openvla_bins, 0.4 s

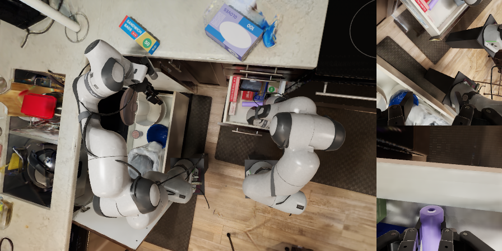R 507 -139 1282, 16 -10 98, -5 99 11, 28. L -138 -127 898, 50 37 78, 38 72 -58, 64. Camera 1775, -24 1 -97

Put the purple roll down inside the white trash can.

128 128 128 128 128 128 0 128 128 128 128 128 128 187
